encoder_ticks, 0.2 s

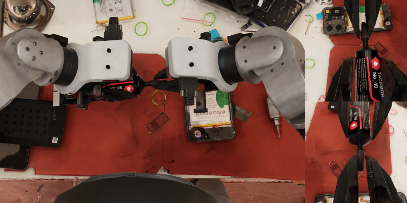R joints -42 -42 25 -19 19 44 68, 239 -15 89, -5 79 -61, 100 6 -1, 9. L joints -58 63 -45 -24 -43 44 -50, 236 27 90, -2 -70 -71, -100 1 1, 30. Camera 94 -4 695, 19 0 -98, 1 -100 0
1571,1565,2331,1830,2265,2547,2821,9,1385,2763,1535,1778,1556,2546,1478,30

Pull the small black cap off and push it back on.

1571,1565,2331,1829,2264,2548,2821,0,1385,2763,1535,1778,1556,2546,1478,0
